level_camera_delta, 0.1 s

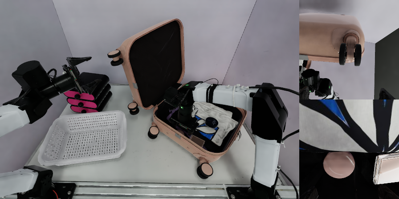R 173 572 438, 10 99 5, 75 -4 -66, 73. L -211 280 491, 74 -10 66, -20 -98 8, 88. Camera 670, 1 66 75, 100 -2 0

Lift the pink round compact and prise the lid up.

R493499502504501500499 L500500500500500500501
